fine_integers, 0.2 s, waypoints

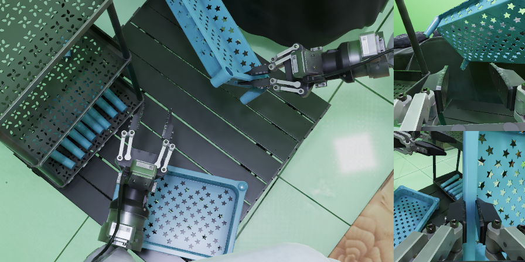R 409 -117 320, 13 92 -38, 99 -8 14, 12. L 385 45 310, 91 -41 -3, -41 -90 -14, 44. Camera 102 25 1334, 22 -4 -97, -19 -98 0
40905,-11652,32045,-15243,-15447,-11714,1228,38537,4492,31032,20432,-5924,20393,4405

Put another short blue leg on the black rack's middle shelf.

40897,-11656,32027,-15240,-15443,-11723,0,37297,-542,26993,18553,-9186,20498,4532
